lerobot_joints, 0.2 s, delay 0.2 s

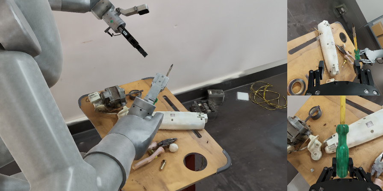R joints 16 45 -58 -102 57 27 -1, 362 -41 123, 38 64 -67, 66 -70 -29, 22. L joints -25 54 38 -76 -68 39 -47, 460 206 227, 31 -84 -44, -50 -54 68, 59. Camera 44 -714 795, 33 72 -62, 91 -42 0
{"right_j1.pos": 16.5, "right_j2.pos": 45.5, "right_j3.pos": -58.1, "right_j4.pos": -102.4, "right_j5.pos": 56.7, "right_j6.pos": 27.5, "right_j7.pos": -1.3, "right_grip.pos": 32, "left_j1.pos": -24.9, "left_j2.pos": 53.9, "left_j3.pos": 38.1, "left_j4.pos": -75.9, "left_j5.pos": -67.5, "left_j6.pos": 39.4, "left_j7.pos": -47.4, "left_grip.pos": 85}

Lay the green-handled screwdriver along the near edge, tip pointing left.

{"right_j1.pos": 21.3, "right_j2.pos": 52.6, "right_j3.pos": -63.0, "right_j4.pos": -105.1, "right_j5.pos": 48.6, "right_j6.pos": 32.4, "right_j7.pos": 7.6, "right_grip.pos": 0, "left_j1.pos": -26.5, "left_j2.pos": 55.0, "left_j3.pos": 37.6, "left_j4.pos": -72.0, "left_j5.pos": -64.6, "left_j6.pos": 39.9, "left_j7.pos": -52.5, "left_grip.pos": 86}
